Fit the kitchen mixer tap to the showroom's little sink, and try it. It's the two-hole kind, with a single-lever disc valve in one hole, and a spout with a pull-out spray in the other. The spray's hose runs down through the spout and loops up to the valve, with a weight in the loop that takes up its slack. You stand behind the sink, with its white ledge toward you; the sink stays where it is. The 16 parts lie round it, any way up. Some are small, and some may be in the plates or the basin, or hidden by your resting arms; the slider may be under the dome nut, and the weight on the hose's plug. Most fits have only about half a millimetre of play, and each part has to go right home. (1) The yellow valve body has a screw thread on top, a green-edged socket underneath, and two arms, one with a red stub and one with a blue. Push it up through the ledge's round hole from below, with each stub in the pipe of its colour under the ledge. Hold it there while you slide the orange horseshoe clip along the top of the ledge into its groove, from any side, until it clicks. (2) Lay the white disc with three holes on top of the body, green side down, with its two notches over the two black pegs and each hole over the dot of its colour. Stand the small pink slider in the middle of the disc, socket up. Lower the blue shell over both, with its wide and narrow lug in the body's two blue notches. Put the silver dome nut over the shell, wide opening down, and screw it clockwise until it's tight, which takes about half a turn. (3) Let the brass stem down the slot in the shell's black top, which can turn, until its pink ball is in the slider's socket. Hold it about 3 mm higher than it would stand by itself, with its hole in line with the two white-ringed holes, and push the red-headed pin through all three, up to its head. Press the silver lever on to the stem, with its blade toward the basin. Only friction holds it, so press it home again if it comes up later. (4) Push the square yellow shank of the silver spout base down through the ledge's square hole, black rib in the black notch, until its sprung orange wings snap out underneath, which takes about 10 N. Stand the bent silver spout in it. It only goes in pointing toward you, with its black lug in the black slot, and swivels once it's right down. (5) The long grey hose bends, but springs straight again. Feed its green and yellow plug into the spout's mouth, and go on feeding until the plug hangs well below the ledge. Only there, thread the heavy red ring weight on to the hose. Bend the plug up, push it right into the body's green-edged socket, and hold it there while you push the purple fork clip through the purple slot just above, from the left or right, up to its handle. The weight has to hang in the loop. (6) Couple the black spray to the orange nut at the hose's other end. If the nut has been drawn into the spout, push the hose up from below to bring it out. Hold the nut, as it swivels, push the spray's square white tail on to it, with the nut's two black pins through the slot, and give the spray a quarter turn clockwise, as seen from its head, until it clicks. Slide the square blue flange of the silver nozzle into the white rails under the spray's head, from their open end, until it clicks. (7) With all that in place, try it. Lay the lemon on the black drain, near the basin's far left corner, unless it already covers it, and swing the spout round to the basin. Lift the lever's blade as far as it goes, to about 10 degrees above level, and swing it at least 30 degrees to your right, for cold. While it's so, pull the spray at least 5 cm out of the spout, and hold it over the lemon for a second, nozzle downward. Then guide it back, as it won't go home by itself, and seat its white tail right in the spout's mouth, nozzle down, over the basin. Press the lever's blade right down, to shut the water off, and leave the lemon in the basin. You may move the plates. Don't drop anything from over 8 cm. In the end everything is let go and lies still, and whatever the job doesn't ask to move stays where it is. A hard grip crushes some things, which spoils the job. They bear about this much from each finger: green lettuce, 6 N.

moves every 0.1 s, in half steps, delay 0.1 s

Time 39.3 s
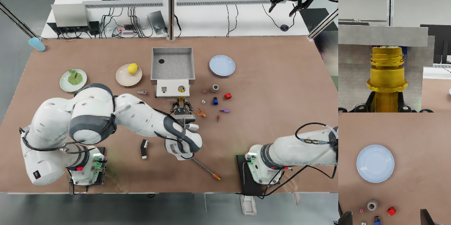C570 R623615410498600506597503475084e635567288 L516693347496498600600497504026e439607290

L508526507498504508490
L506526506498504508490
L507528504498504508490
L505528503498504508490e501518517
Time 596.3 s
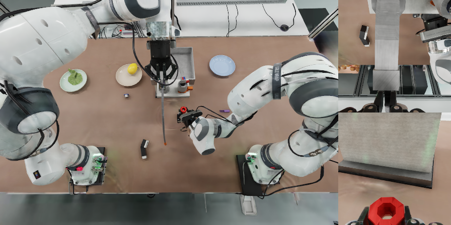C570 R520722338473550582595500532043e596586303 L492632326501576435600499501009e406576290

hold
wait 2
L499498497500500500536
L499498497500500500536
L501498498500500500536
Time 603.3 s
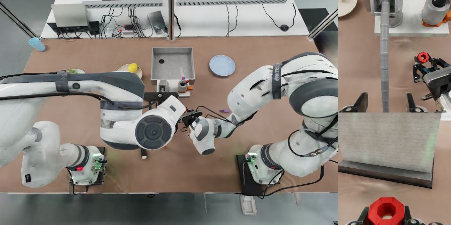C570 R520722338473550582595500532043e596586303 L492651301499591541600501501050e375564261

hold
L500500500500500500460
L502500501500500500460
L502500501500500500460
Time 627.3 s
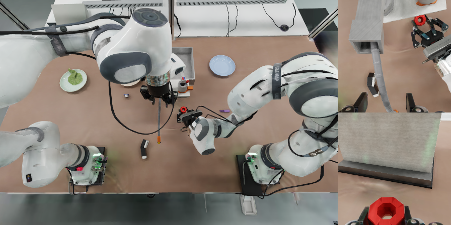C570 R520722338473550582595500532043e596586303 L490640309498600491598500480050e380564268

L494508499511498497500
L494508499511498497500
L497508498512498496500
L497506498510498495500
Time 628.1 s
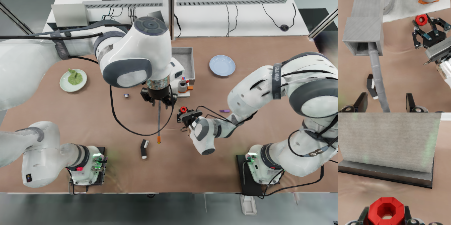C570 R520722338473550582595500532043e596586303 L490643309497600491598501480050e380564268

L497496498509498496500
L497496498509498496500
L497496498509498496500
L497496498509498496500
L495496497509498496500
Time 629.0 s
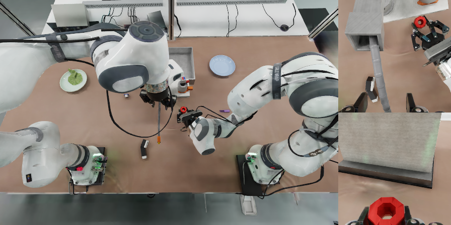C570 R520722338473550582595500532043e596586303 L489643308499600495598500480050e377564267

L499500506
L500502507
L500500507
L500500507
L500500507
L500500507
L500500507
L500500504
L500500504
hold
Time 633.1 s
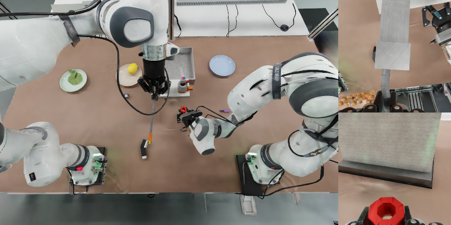C570 R520722338473550582595500532043e596586303 L484638316492590456599500483009e392567276

L521494515473506502491
L519490511478506501491
L518492513479506499491
L516494512481506500491
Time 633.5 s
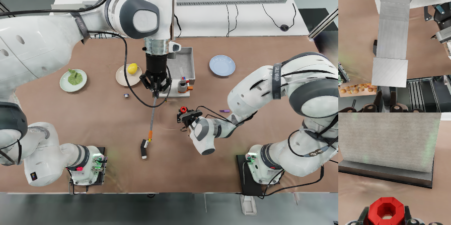C570 R520722338473550582595500532043e596586303 L485638318490585448599501483009e398570280

L514496511482506499491
L514496511482506499491
L515496509485506498491
L515496509485506498491
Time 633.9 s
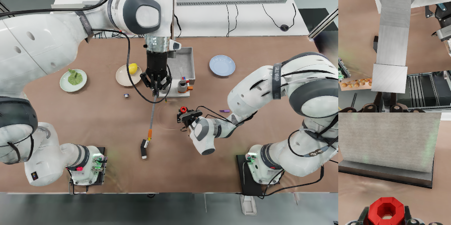C570 R520722338473550582595500532043e596586303 L485638319489582444599501483009e401572283

L516498508487506499491
L515498507488506497491
L516496505488506497491
L514496504488506497491
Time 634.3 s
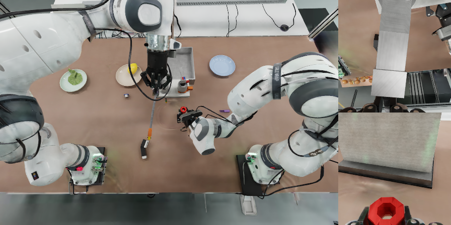C570 R520722338473550582595500532043e596586303 L485638320489581442599501483009e403573284

L514496504490506497491
L514496504490506497491
L513496501490506497491
L513496501490506497491
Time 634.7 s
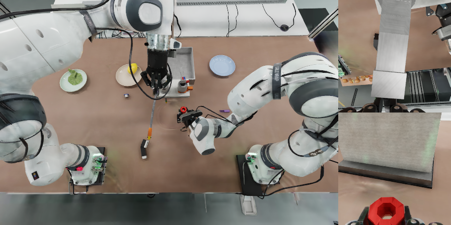C570 R520722338473550582595500532043e596586303 L485638321489580441599501483009e404574285

L513496501492506498491
L513496501492506498491
L513496501492506498491
L513496501492506498491
L513496501492506498491
L513496501493504496491
L512498503
L509498501
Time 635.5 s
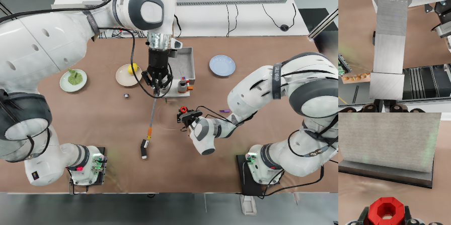C570 R520722338473550582595500532043e596586303 L486638321488578439598500481009e405575286

L505496499
L505494496
L503494495
L503494495
L503494495
L503494495
L503494495
L503494495
L502494497
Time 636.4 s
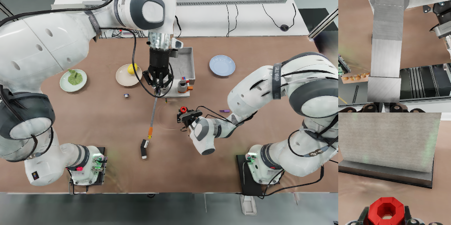C570 R520722338473550582595500532043e596586303 L487638321489578438598499481009e406575287

L500496496
hold
hold
hold
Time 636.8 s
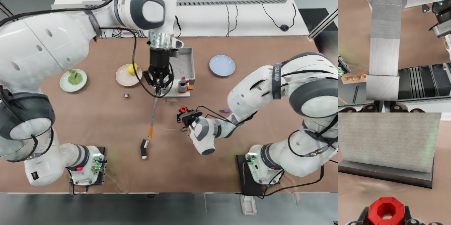C570 R520722338473550582595500532043e596586303 L487638321489578439598499481009e406575287

L499498497500500500536
L499498497500500500536
L498498499500500500536
L498498499500500500524
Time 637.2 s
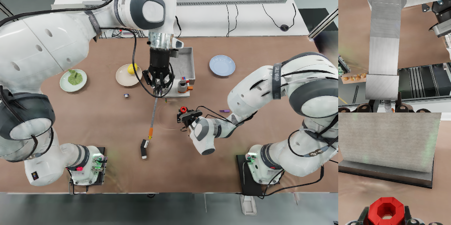C570 R520722338473550582595500532043e596586303 L487637321489578439598499481027e406575287

L498500499500500500512
L500500500
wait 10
L500482512500500500495
L498464522502502501495
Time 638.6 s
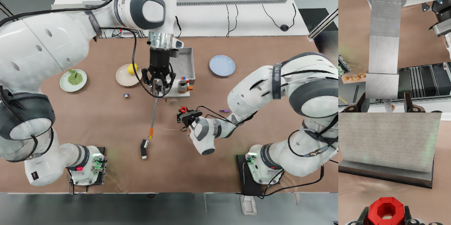C570 R520722338473550582595500532043e596586303 L487637321489578438598499480045e406575287

L468440511504516505500
L440426499508530507500
L420444485508538510500
L412462475511538509500
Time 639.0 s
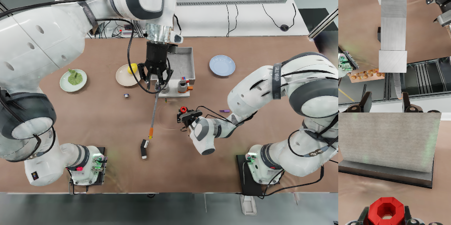C570 R520722338473550582595500532043e596586303 L483630321484578439597500475040e407576287

L412476464511536509500
L405486457511538509500
L396492452511538509500
L393498452509536508500
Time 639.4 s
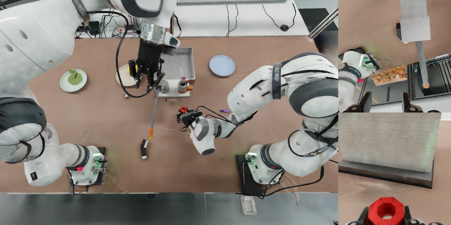C570 R520722338473550582595500532043e596586303 L471624317468579448589506455040e403573283

L389500456508538510500
L382504460508538510500
L391506465509536508500
L390510469509538508500
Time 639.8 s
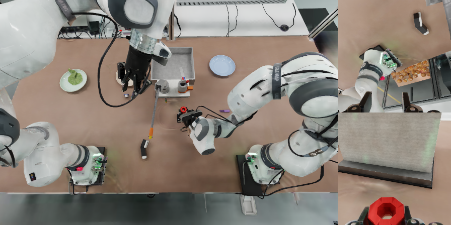C570 R520722338473550582595500532043e596586303 L458622312456579457579510439040e395569277

L385514473509542508500
L397516480510538506500
L395520484512540507500
L393524492515544507500
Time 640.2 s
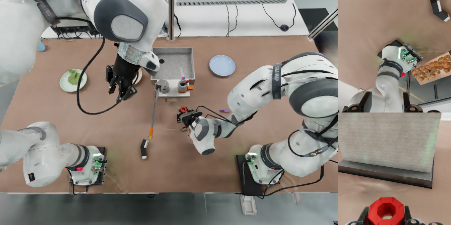C570 R520722338473550582595500532043e596586303 L445623309446577466566514426040e386566272

L412524496513538505500
L410530502516542505500
L405536511516546505500
L424532510515538502500
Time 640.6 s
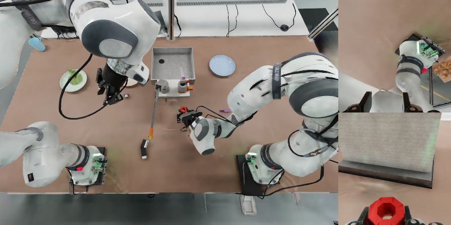C570 R520722338473550582595500532043e596586303 L433625309437575479551519416040e377564269

L424538515517542503500
L423542524519548504500
L421552534522554506500e403508451
L422558540522558506500e399512451
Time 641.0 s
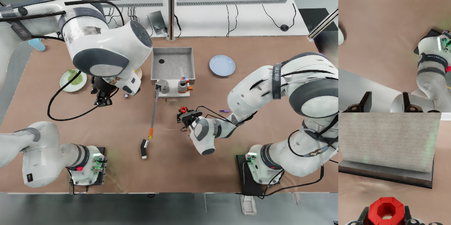C570 R520722338473550582595500532043e596586303 L423629312432573494533523408040e369564265

L430564547525560505500
L438566554525558505500
L450572561526558507500
L462574563525558508500
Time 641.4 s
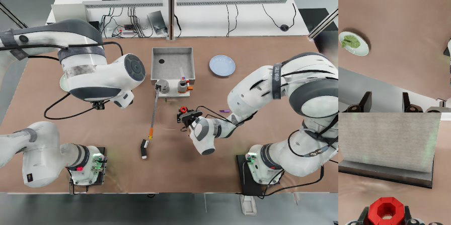C570 R520722338473550582595500532043e596586303 L415638319429569517507531405040e360565262

L475552546522544506500
L486552543521544508500
L497552552523546509500
L500542547520542505500
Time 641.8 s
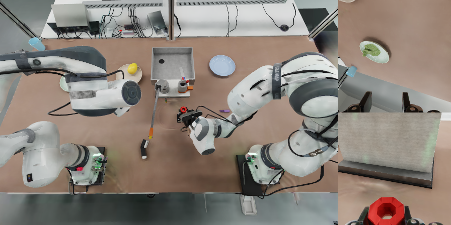C570 R520722338473550582595500532043e596586303 L411648326431563536486538408040e355566260

L503548549520542510500
L508552554519544511500
L511546548517540510500
L516556551517540515500
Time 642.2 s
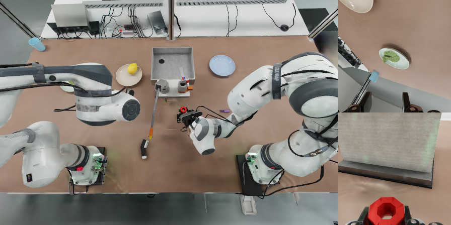C570 R520722338473550582595500532043e596586303 L412656334436556552469543415040e356566261

L522562557517542517500
L521556550516536516500
L526562550515536521500
L531566554517540522500
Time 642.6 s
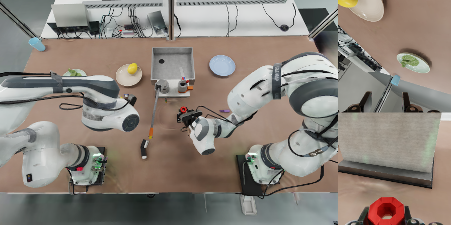C570 R520722338473550582595500532043e596586303 L413663341442547566451544425040e360565262

L526552542514532515500
L530558539513534517500
L535558542513538522500
L544562543513546524500
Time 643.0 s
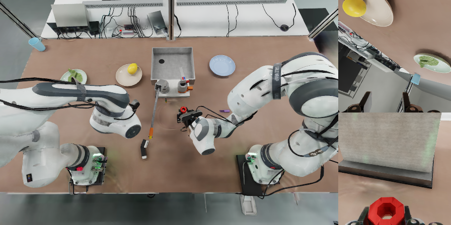C570 R520722338473550582595500532043e596586303 L417671347448537577435541437040e370564265

L548568540512548526500
L553570532511548525500
L557568525511550525500
L564566517509550524500
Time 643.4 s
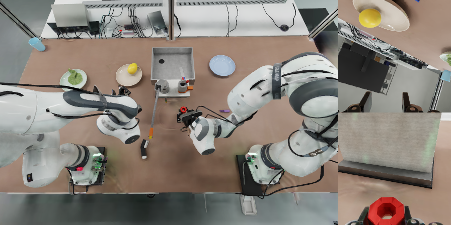C570 R520722338473550582595500532043e596586303 L423678354462525589417534455040e382565268

L567564512507552523500
L573562502507552523500
L578562495505554522500
L582562484505556519500
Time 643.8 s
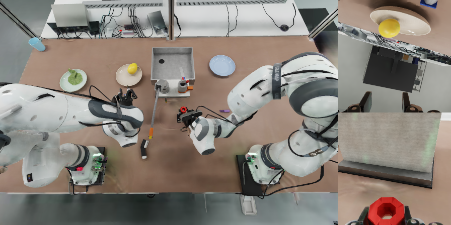C570 R520722338473550582595500532043e596586303 L433685358481516597405523478040e394567272

L587560475505556519500
L584558464504554516500
L578550460503548514500
L569542460504542509500
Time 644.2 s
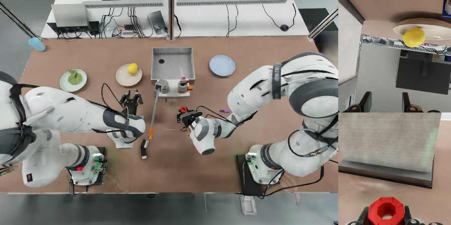C570 R520722338473550582595500532043e596586303 L444692358504512599401512502040e404571274

L549530464501532505500
L542526465501528503500
L538522467501524503500
L537520466500524500500
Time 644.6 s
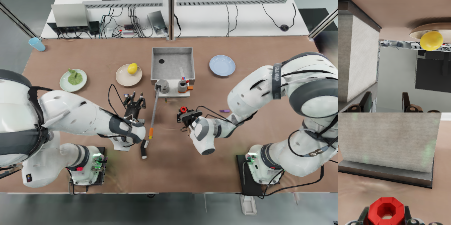C570 R520722338473550582595500532043e596586303 L450696356516511598401506516040e409573275

L532520466500522500500
L529522466498520499500
L527522467498520499500
L527522467498520499500
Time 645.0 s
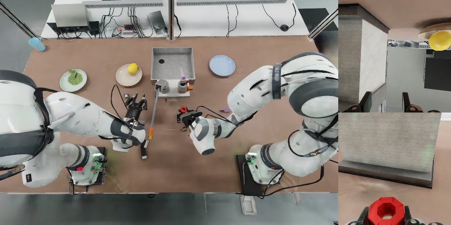C570 R520722338473550582595500532043e596586303 L454697354522510597403504522040e411574275

L527522467498520499500
L523520469498516499500
L517516471497514498500e503504507
L515514472497512498500e500502507
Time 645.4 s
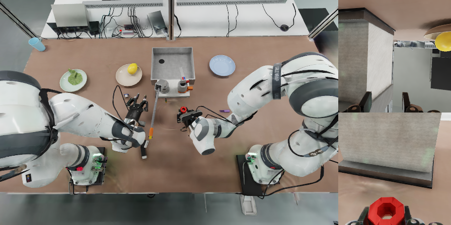C570 R520722338473550582595500532043e596586303 L456698353526509596404503526040e412575275

L513514475497510498500
L507512481497510498500
L503514483497508498500
L503514483495508497500
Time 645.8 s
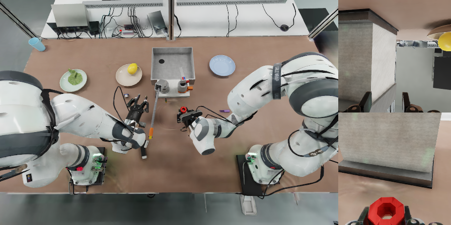C570 R520722338473550582595500532043e596586303 L457698352528509596404503528040e413576275

L504514481494508499500
L506514483494508499500
L507514481494508499500
L507514481494508499500
L507514481494508499500
L506514483494508499500
L504514481495508497500
L500512484495508497500
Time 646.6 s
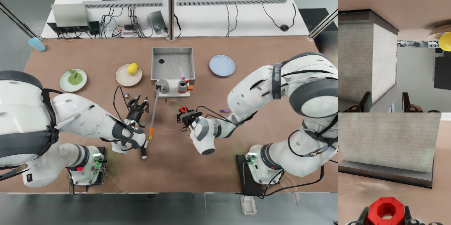C570 R520722338473550582595500532043e596586303 L457698352528509595404503528040e413576275

L499512486497506498500
L499512486497506498500
L498510485497506498500
L499510486497506498500
L499510486497506498500
L499510486497506498500
L499510486497506498500
L499510486497506498500
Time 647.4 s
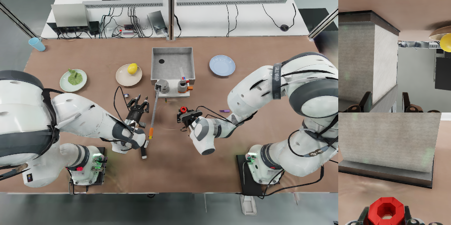C570 R520722338473550582595500532043e596586303 L458699352529509595404503529040e413576276

L496508488
L493504491
L496500495
L498498496
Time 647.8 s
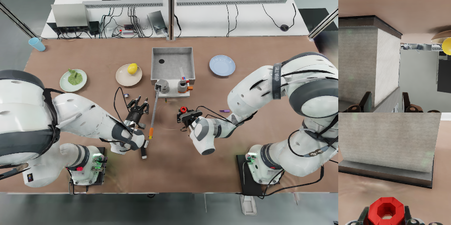C570 R520722338473550582595500532043e596586303 L458700350531510594405504531040e413576276

L499496497
L498496499
L513504489501508503500
L526510480502516504500
L525512482502516504500
L523514481502516504500
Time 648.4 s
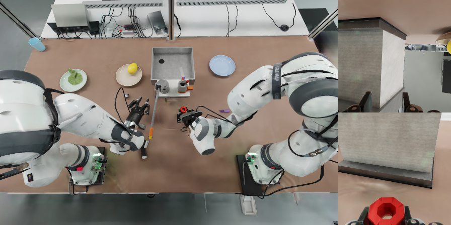C570 R520722338473550582595500532043e596586303 L460701349535511593406503535040e414576276

L523512481502516504500
L517508483502512504500
L516506484503510502500
L515504486503510502500
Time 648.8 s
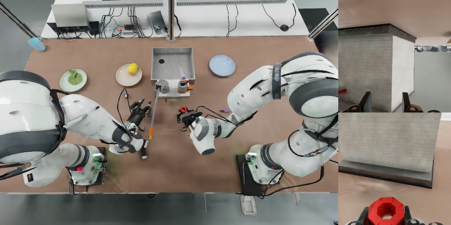C570 R520722338473550582595500532043e596586303 L463703347542511590409501542040e416577277

L514502488502508501500
L512502488502508501500
L513500489502508501500
L512500488502508501500
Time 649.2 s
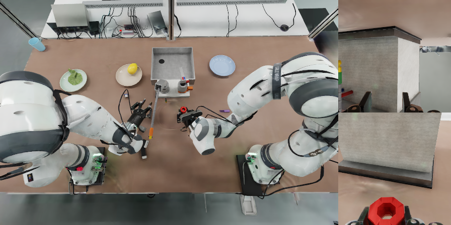C570 R520722338473550582595500532043e596586303 L465705345545511589411500545040e416578277

L511500490503506502500
L507500492
L507500492504504500500
L508500491
